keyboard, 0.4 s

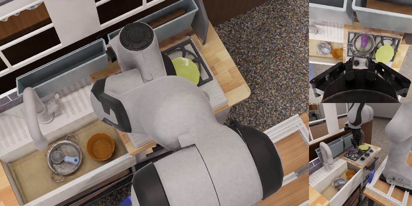R -33 1320 438, 1 100 0, 83 -1 56, 42. Camera 1433, 0 96 29, 100 0 0

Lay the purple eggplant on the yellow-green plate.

> a9 w31 i4 e1 j2
